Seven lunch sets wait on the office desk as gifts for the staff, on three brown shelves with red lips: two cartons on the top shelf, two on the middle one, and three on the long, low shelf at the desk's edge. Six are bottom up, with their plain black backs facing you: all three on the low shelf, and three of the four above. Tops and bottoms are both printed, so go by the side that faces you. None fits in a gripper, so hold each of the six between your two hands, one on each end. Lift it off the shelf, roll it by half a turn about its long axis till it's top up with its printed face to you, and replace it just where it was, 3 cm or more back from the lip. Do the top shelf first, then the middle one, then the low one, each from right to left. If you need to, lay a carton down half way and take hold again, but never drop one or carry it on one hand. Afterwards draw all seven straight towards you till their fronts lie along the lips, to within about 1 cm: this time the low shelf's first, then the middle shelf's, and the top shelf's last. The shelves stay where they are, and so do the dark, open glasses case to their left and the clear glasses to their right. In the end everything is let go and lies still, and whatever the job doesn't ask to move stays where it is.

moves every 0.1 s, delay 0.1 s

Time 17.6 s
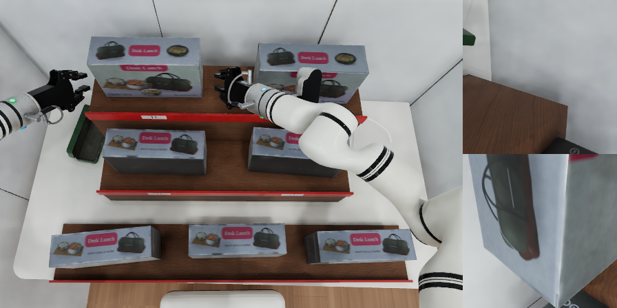C569 R499658353449558563500574432023e583616268 L422661353538556574499421561024e393625239

R529499479497501501500 L509505474495500501500
R531501480497501500500 L516505476495502501500
R531500481497501500500 L519505478495502501500
R532502482497502501500 L525504482496502500500
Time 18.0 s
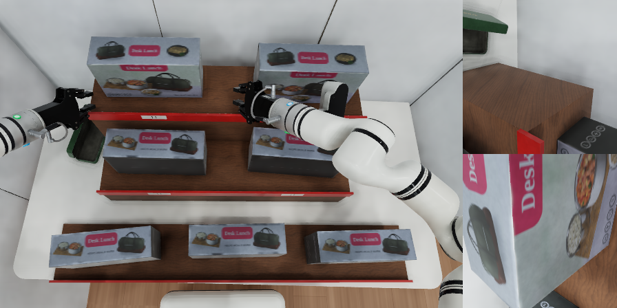C569 R510658344448560561500571429023e595618261 L427662343539561569500425567024e389624234

R532503483497501501500 L528505483496502500500
R532505485497501500500 L530505485496502500500
R532504486497502500500e520506479 L531505487496503500500
R531505486e519507478 L533504490496503500500e506506509
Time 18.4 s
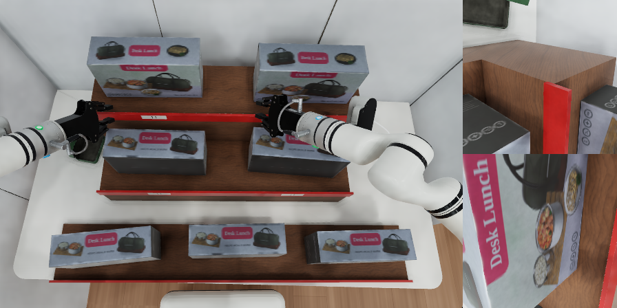C569 R523659336448562559498568427023e605617253 L439664335541565564501430571024e389624233

R530507486497501501500 L534503491496502499500e508507512
R530506487496501501500 L535503491497502499500
R529505489497501501500 L535504491497503500500
R529506488498501500500 L536504491497503500500
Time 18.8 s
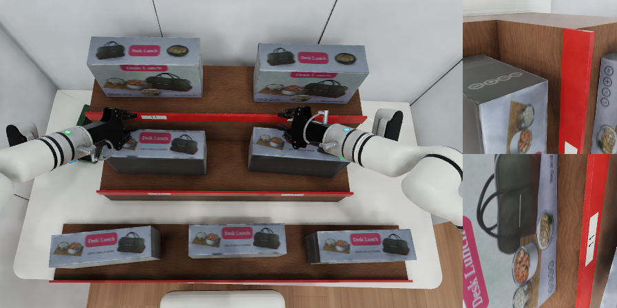C569 R535661330448564557497565424023e612618244 L452666331543568559502434575024e392625238

R529506487497501501500 L535503491497502500500
R528506488497501501500 L535504491496502500500
R529507489497502501500e509505479 L535504492496502500500
R529508488497501500500e508506479 L536503492497502500500e519509520
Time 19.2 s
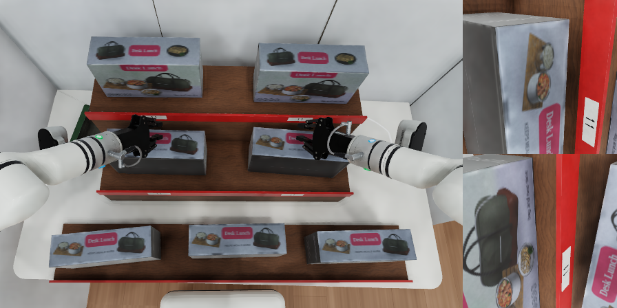C569 R548664324448566555496562422023e618618234 L468668326544572554503439579024e397627245

R529509487497501501500 L536504492497502500500e521510519
R528508488497501501500 L537504492496502499500
R529509488497502501500 L536504492496502500500
R528508488497501501500 L535504493497502500500
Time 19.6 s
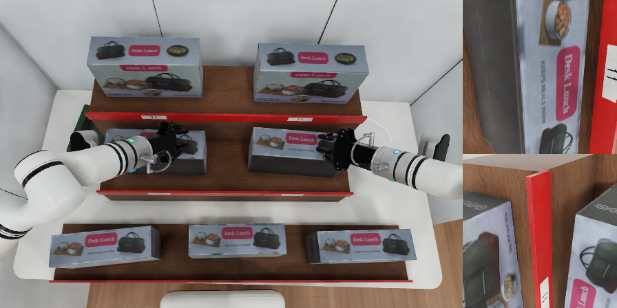C569 R557667319448567553496560420023e620619227 L481669323545574549504443582024e405629252

R528509488497501501500 L535504493497502500500
R527507489497501501500 L535504492496501500500
R528508488497501500500 L536504492496502500500e530507516
R516504494 L521503495e520507509
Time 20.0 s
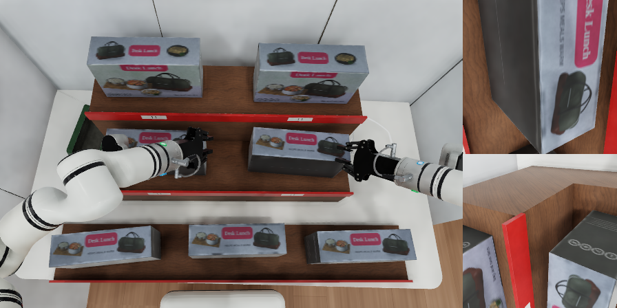C569 R570671314448569551495557418023e622620220 L497671319546577544506448585024e415629259

R514504494498501501500 L519502496498501500500
R516504493 L520503496498500500500
R518506493 L523502494498501500500
R508503496 L512502497
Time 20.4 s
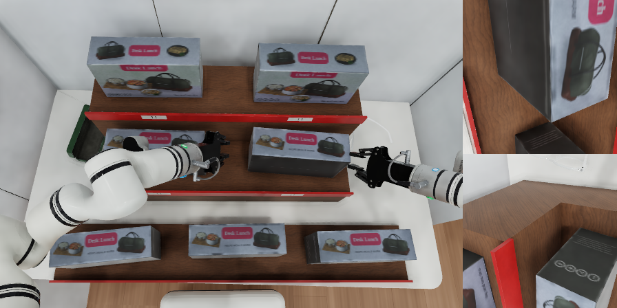C569 R577673311448569550494555417023e622620217 L504672317547578542506450586024e422630263

R506502497498501501500 L510501498499501500500
R507502497 L510503497
R509502497 L511502497498500500500
R507501497 L509502498
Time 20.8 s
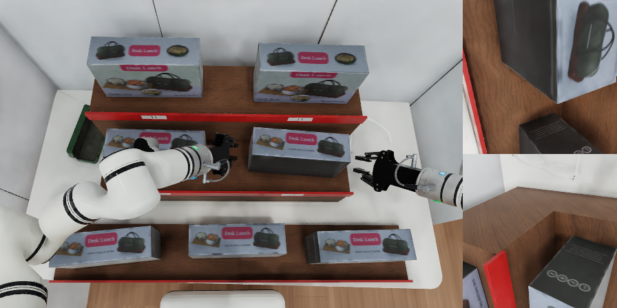C569 R579674310448570549493554416023e622620216 L508672316547578540507451587024e425630264

R505501498 L508501498
R505501498 L507502498
R505501498 L506502498
R505501498 L506502498499501500500
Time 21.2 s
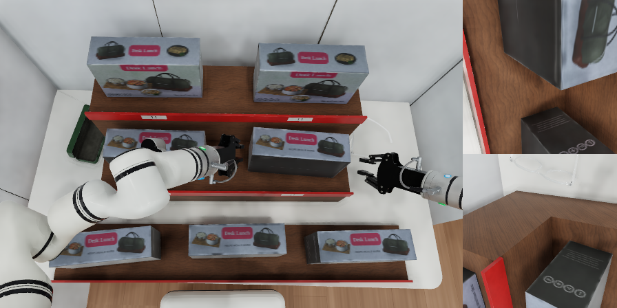C569 R581674308448570549493554416023e622620215 L511673316547579540507452587024e428630265

R503500499499500500500 L506501498
L504500498
L502500499
hold
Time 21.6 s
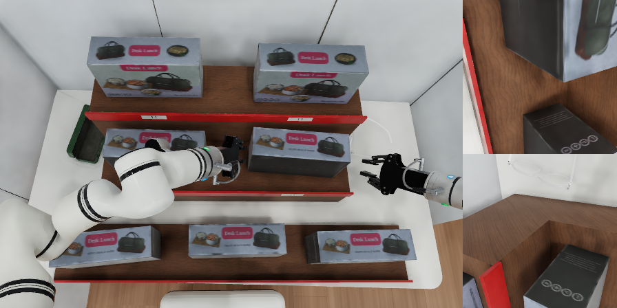C569 R583674308448570549493553416023e622620215 L512673315547579539507452588024e429630265

hold
R500504502 L501505502
R500509505 L501509504
R500517510 L501518508
R500522515 L500524512
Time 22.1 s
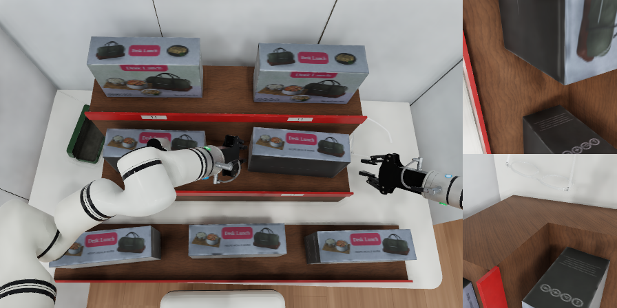C569 R583677309448570548493553416023e622621217 L513676317547579539508452588024e429631265

R499525517 L500527513
R498525517 L501527514
R497525517 L502528513
R497524516 L502527513
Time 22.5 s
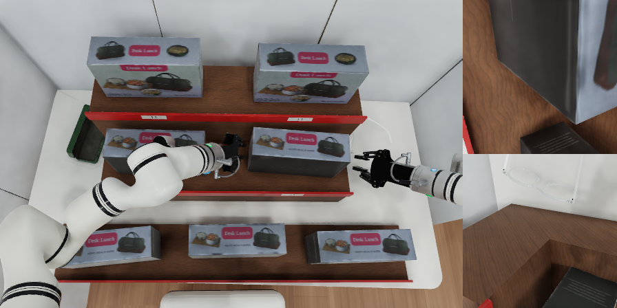C569 R584688316448571549493553416023e618626223 L513687323547579539508452588024e431635263

R494518513 L505520510e512510496
R492514510 L507515507e513508498
R488508507 L512508503
R486504504 L514504501
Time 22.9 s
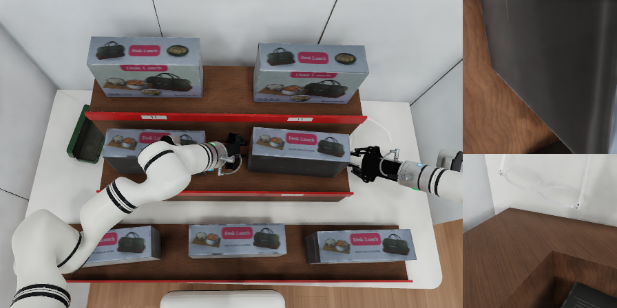C569 R582695321448570549493553416023e615630229 L515695326547579539507453588024e435638262

R478497501501497503500 L523495496500502497500
R473492498501496505500 L529489492500504494500
R475489498500497505500 L526487492500503494500
R477488498500496505500 L524485492500503494500
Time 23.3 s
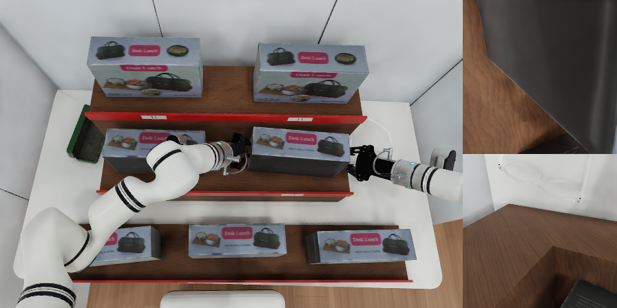C569 R580695322448570549493553416023e614631229 L517695327546580539507453588024e437638262

R478481495501494508500 L523479489500505490500
R477475493501492511500 L521473487500507487500
R473471486501491513500 L514470481500508484500
R471468480502490514500 L510468475500508482500
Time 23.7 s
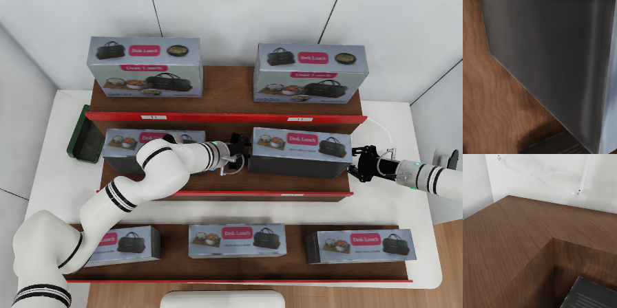C569 R579692320443568547494553415023e614630230 L517691325553577536508453588024e433639260

R469470475501490515500 L507470470499507482500
R469472474500490515500 L505470469499507483500
R468470475501489514500 L501470471499507484500
R468469477501490514500 L499470472499507484500
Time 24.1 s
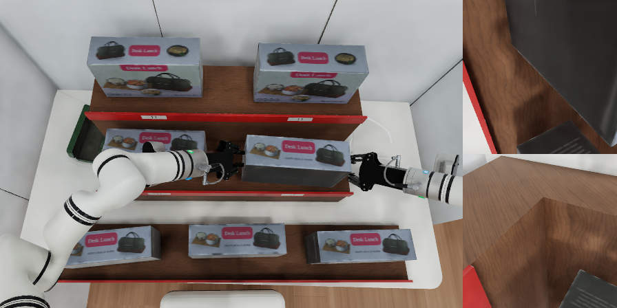C569 R574684311430558541495553415023e615630228 L512684316568567530508453588024e421643253

R467469479501489514500 L497470474499507483500
R467470480501489515500 L495470475499507483500
R465469482502489515500 L491471476498506484500
R465470482502489514500 L490472477498506485500
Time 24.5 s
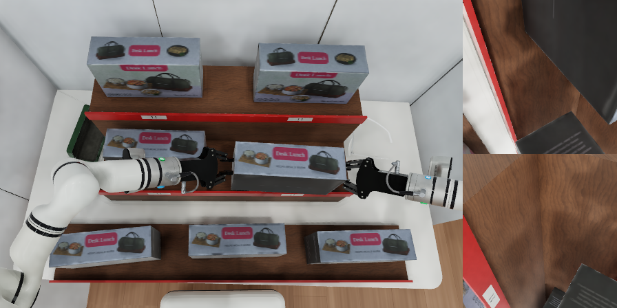C569 R566676305419547534495553415023e614631228 L505675308581554524506452587024e412645244

R466470482501489514500 L489473478498506485500
R466470482501489513500 L488473477499507485500
R467471482502489513500 L487473477499507485500
R468471481502489513500 L487474478499507486500
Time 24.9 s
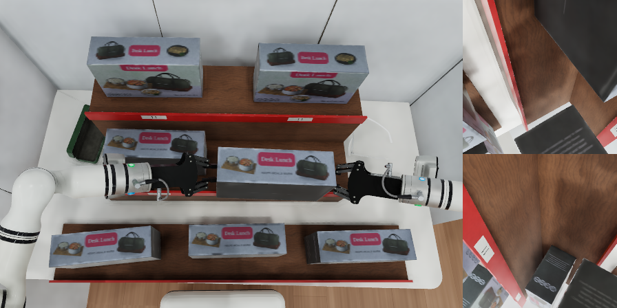C569 R555667299408533524497553415023e612633231 L495666301591537517503452588024e407646236

R469472481501490513500 L486474478499507486500
R469473482501490512500 L486474478500507486500
R470474482501490512500 L485476479500507487500
R470473482501490512500 L484477480500507487500
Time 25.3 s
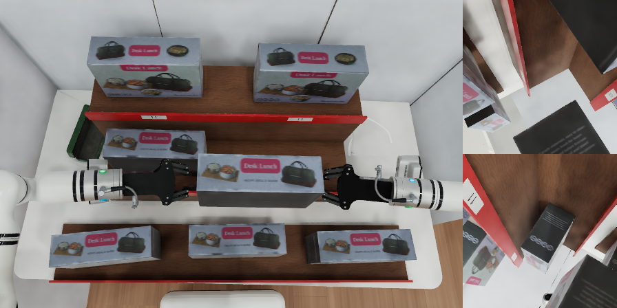C569 R546659293403519514498553415023e609636233 L486658294597522510502452588024e405646233

R470474482501491512500 L483477481500507487500
R471475482501491512500 L483477482500507487500
R474477484501492511500 L485478483501507488500
R475479485501493510500 L486480485501507490500
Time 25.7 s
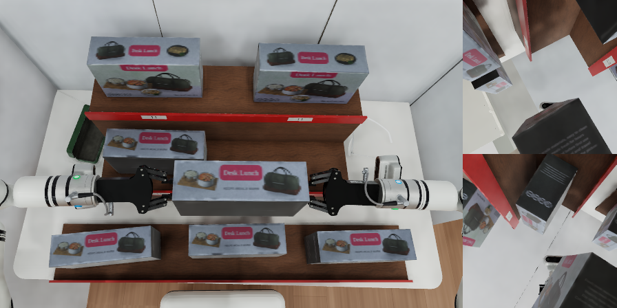C569 R536651287400505504499553415023e606639234 L477651288600505502500453588024e404645234

R483487490501495506500 L494488491501504494500
R492494495501497503500 L502494496501502498500
R495496497 L504497497
R494497498 L504497498
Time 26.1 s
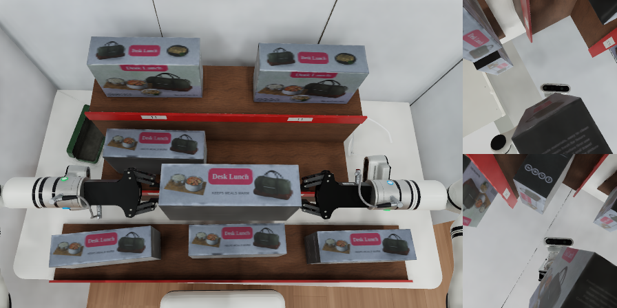C569 R533648286400500501499553415023e605640235 L475648286600501499501453588023e404644236

R494497498 L504497498
R495497497 L504497498
R495497497 L504497498
R494497497 L504497498
R495497497524499502500 L504497498524502500500
R495497497547499503500 L504497498547502500500
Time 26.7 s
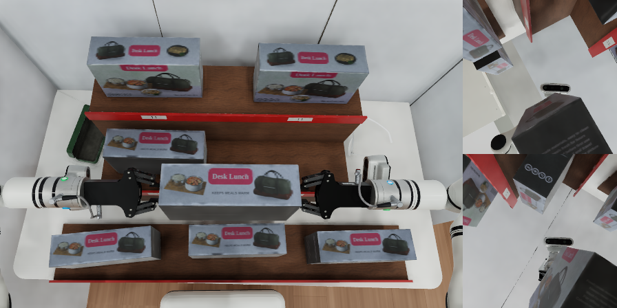C569 R533648286400500501499560420023e604641235 L474648287600501499501446584023e405644236

R495497497551499503500 L505498497551501500500
R495497497551498503500 L505498497551501500500
R495497497551498503500 L505498497551502500500
R495497498551499503500 L504498498551502500500
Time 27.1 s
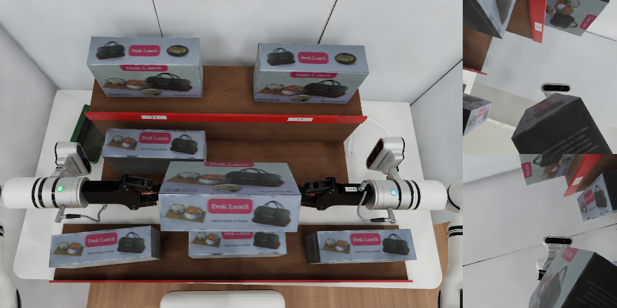C569 R533648286400500501500599485023e602643235 L474648286600500499501402521023e407646236

R495498497552499503500 L504498498551501500500
R495498497551499502500 L505498498551501500500
R495498497551499502500 L505498498551501500500
R495498497551498503500 L505498499551501500500e501500502
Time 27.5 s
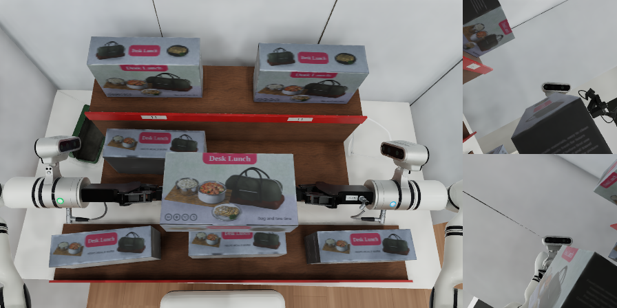C569 R533648286400500502501573568023e599645235 L474648286600500499500423437023e410647238

R495498497551498503500 L504498499551501500500e500499502
R494498497551498503500 L503497499551501500500
R494498496551498502500e498502500 L504497499551501501500
R495499497551499502500e499501499 L505498499551501500500
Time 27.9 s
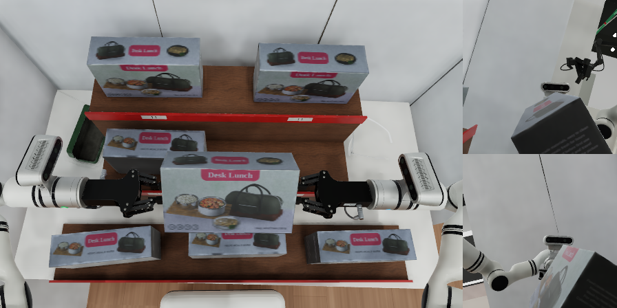C569 R533648286400500501501512599023e597646236 L474648286600500499499482402023e410647238

R496499497551499502500 L505498498551501500500
R495499497551499503500 L505497498551501500500
R500503500528500499500 L509501502528500502500
R506508505505501496500 L514506506505498504500e500503494
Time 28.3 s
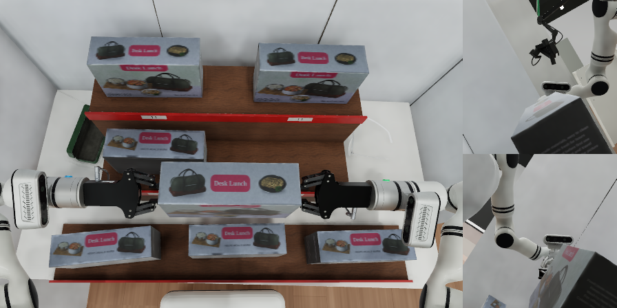C569 R533648286400500502501443582023e597646236 L475648286600501500499551414023e412648239

R512512509501503494500 L521511510501497507500e501506491
R515514510501504493500 L524513511500496508500
R517516510501505492500e514491494 L527514512501495509500
R517516510501506491500e514492492 L528514511501496509500
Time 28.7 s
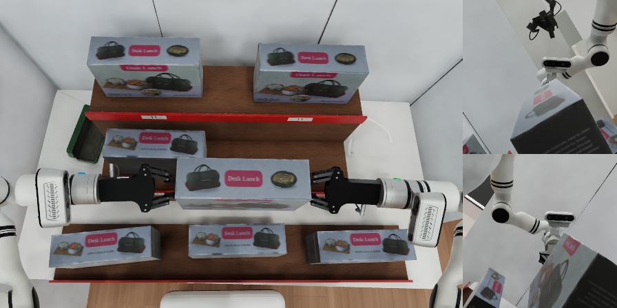C569 R540654291401510509501441581023e600644235 L481654291599514507499553415023e413650236

R517515510501506492500 L529512511501496508500
R516515510501505492500 L530512511501496508500
R515514510501505492500 L530511511501497507500
R515513510501505493500 L531510511501498507500
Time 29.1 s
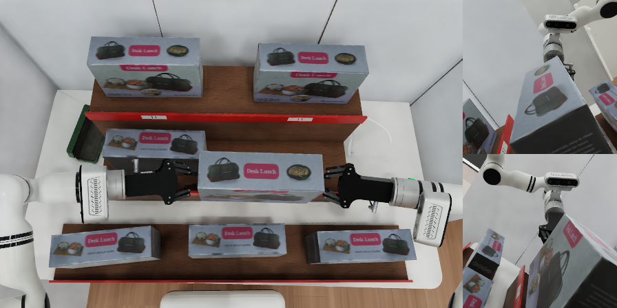C569 R551663297406526522503441581023e606641232 L491664298594531517498553415023e417653235

R514513510501505493500 L533509511501498508500
R514513510501505493500 L534508510501497507500
R513513509501505493500 L534508509501497507500
R512513509501505493500 L535508508501498507500
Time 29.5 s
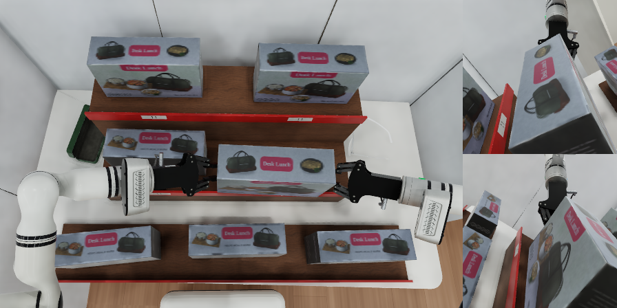C569 R559670302412536531504442581023e608640229 L499671304587544524497552415023e421654237

R510513510501505493500 L536508509501498507500
R509513510501505492500 L536508510501498507500
R507513511501504493500 L536507511502498507500e510494517
R506513512501504494500 L536506511502498507500e510492519
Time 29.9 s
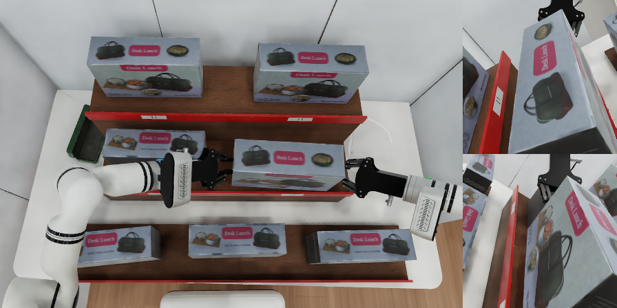C569 R568678308422548541506441581023e609640227 L507679311576557531496552414023e427654241

R502511514500504494500 L534505513502499507500
R499511517500504494500 L534505516502498506500
R496510518501503495500 L533504515502498505500
R493508515501502496500 L531502512502499504500e514487520
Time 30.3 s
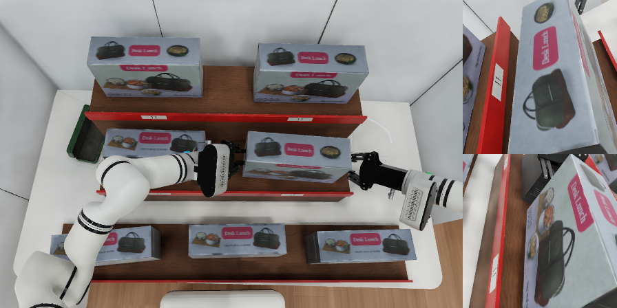C569 R577687316436559549507441581023e609640227 L515687320562569538494552415023e433650250

R489504511501500498500 L528500508501500502500e508486518
R485503507501499498500 L524498505502500502500
R482503505500500499500 L524498502502499502500
R483503503500500499500 L525498499501500501500
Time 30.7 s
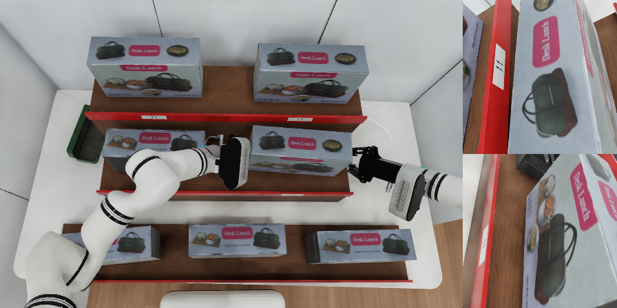C569 R579691321444564552507441580023e608641227 L517692326552574543494553415023e437646255

R483502500500499500500 L525497496501501499500e506491510
R481499499501498501500 L524495495501502498500e501490509
R480499498501497503500 L522493496501504497500
R481499498500496504500 L523493494501503495500
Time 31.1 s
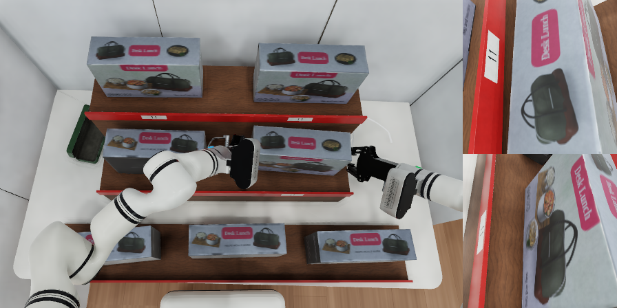C569 R580694322448567554507441580023e607642226 L518694326547577544493553415023e438644257

R481500497500496504500 L523494493501503494500
R480499497500496504500 L522495493500503494500e498497503
R480498497500497504500 L522493493500503494500e497494505
R480497496500496504500 L522491492500504495500
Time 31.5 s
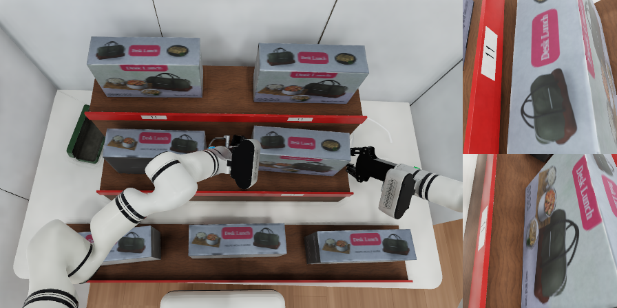C569 R580695322448567554507441580023e606643226 L518696327547576544494553415023e438643258

R480497496500496503500 L522491492500504495500
R480497495499496504500 L522491491500503495500
R480497495499496504500 L522491491500503495500
R480497495499496504500 L522491491500504495500
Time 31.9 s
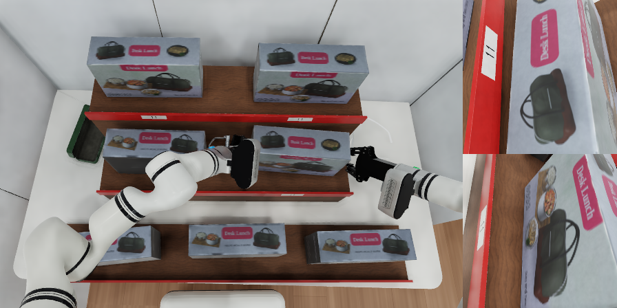C569 R580696322449567554507441580023e606643226 L518696327547576544494553415023e437642259

R480497495500496503500 L522491491500504495500
R480497495500496503500 L522491491500504494500
R480497495499496504500 L522491491500503494500
R480497495499496504500 L522491491500503494500
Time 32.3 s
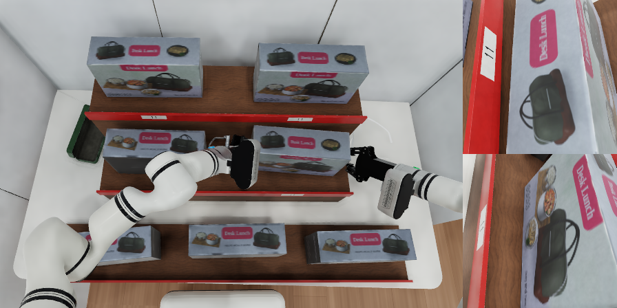C569 R580696322449567554507441580023e606642227 L518696327547576544493553416023e437642259

R492500496496498502500 L509496495496502498500
R503503498492499499500 L495501500492500501500
R509499496494499499500 L490497498494500501500
R515494495 L484492498
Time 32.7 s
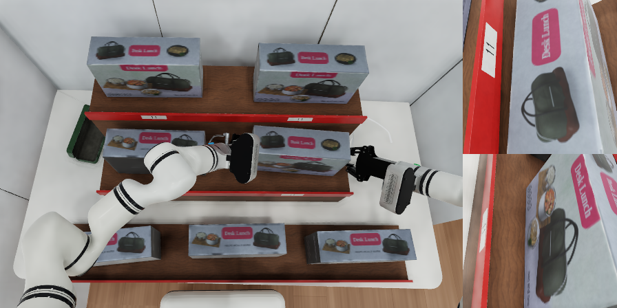C569 R580696322448570549507446584023e607640229 L517696326547579539493548412023e437640261

R515494489499500499500 L482487494
R510494483498500498500 L483484490501500499500
R506494479498500498500 L483481486
R506494478499501497500 L479480484500500499500
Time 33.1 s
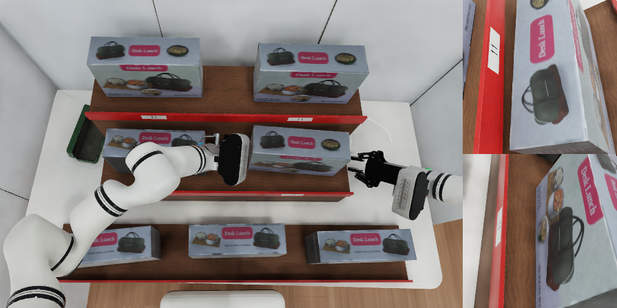C569 R585693315449572547506448585023e610638225 L510689322548578539492548413023e429639260

R503494478 L479478484500501499500
R501494479499500498500 L479479485500501499500
R496493481 L477480485500500499500
R492491483499500499500 L475482485500499499500
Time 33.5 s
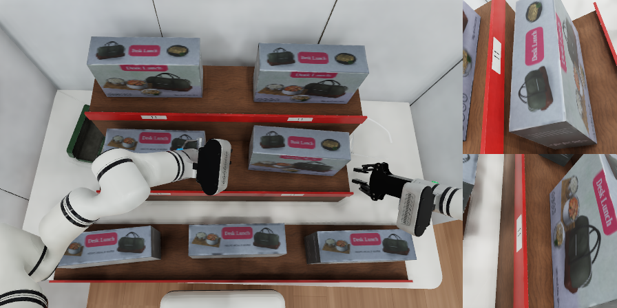C569 R584691307451574546505449586023e612639218 L503681316550577538492548413023e421638257

R485491486 L472485487
R480490490500499499500 L471487488500500499500
R474491493 L469490489
R470492495501498500500 L468494491
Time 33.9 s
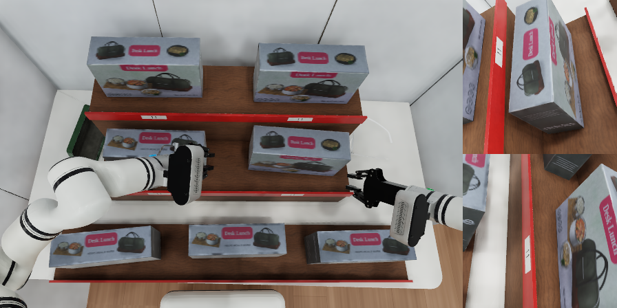C569 R575686302452575545505450587023e612639214 L491674310552576538493549413023e411636252

R468492498 L469497493500498500500
R468492501 L471498495
R467492503501498501500 L472500496
R467493503 L472500497
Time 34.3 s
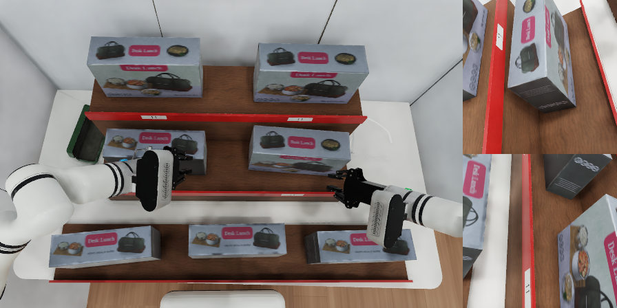C569 R562683302450574545504450587023e610641217 L479673308551576539493549413023e403635245

R466493503 L472500498
R466493504 L472500499501498500500e491503483
R466494505 L472501500e493504483
R466494504501498500500 L472502498
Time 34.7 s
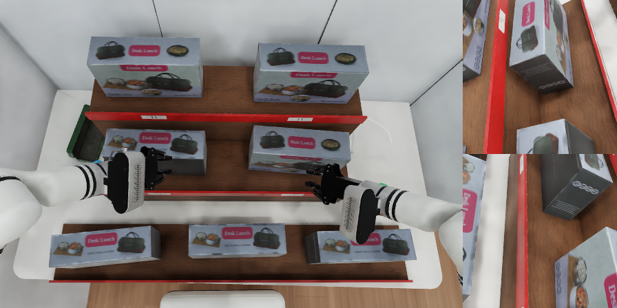C569 R549681304450574545504450587023e606644223 L468673308551576541494550414023e398635238

R465494504 L472501499
R466495504 L471501500500499500500
R465495503 L472502501
R465495503 L472502501501498500500
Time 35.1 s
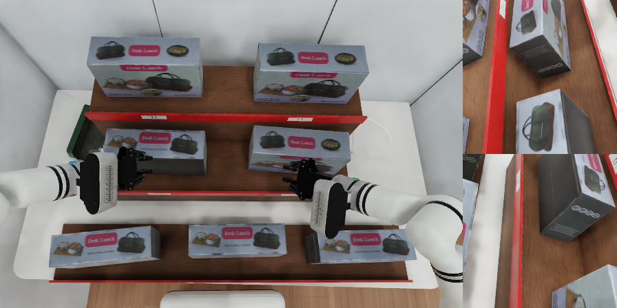C569 R535679306449574544503450587023e601645231 L457673309551576541494550414023e395634233

R465495503 L472501500
R465495503 L472501501
R465495502 L472501501500499499500
R464494502502499499500 L472501501
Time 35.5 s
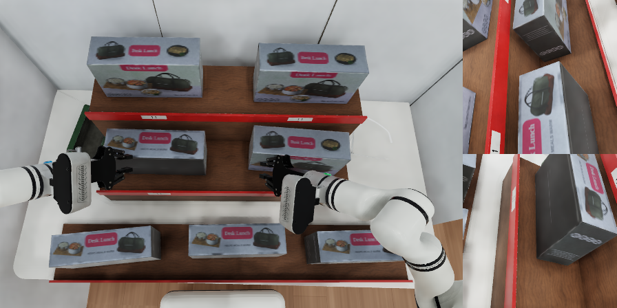C569 R521678308449574544503450587023e593647240 L445674310551575543496552415023e392633228

R464495502 L472501501501499499500
R464494501 L473500501
R480497500 L484501500
R482497500 L486500500
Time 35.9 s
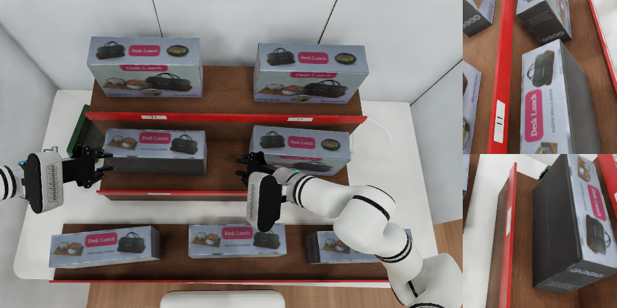C569 R510676309450574545502449586023e585647247 L436674311551574544497552415023e391632226

R480498501501501499500 L484500500
R477497500 L482500501
R487498500 L491500500
R490498500 L493499501
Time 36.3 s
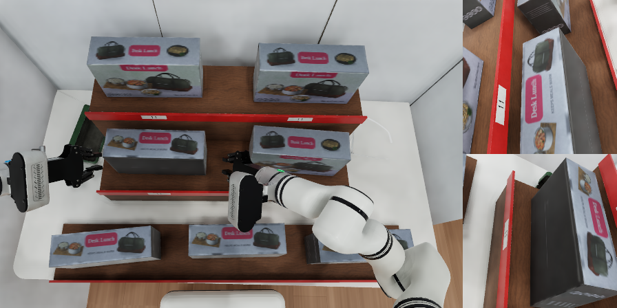C569 R502675309451574546502448585023e579647250 L431674311551574544497552415023e390631226

R489499500 L492499501
R489499500501500500500 L491499501e501502500
R491499500 L493499500501500500500e502503500
R492499500e499494506 L495500500
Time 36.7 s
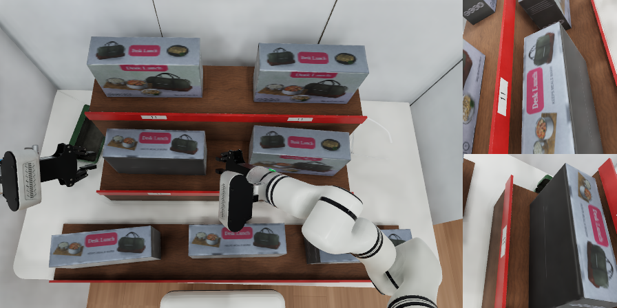C569 R499675310451573547502447585023e576646252 L427674312551574544497553415024e390630226

R493499500e501493507 L495501500
R495498501 L495500500
R494498501 L495500500
R495499501 L496499500
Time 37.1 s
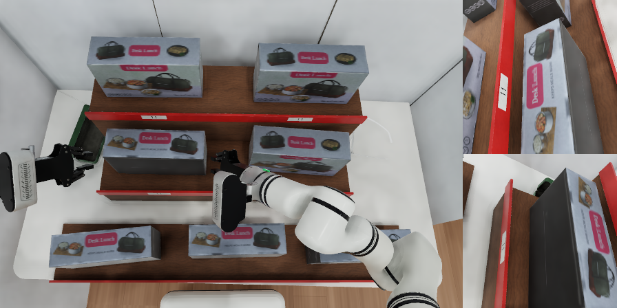C569 R496674310451573547502447585023e576645253 L425675312551574544497553415024e390631226

R497500500 L498499500
hold
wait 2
R499504502 L500503503
R499508505 L500508506
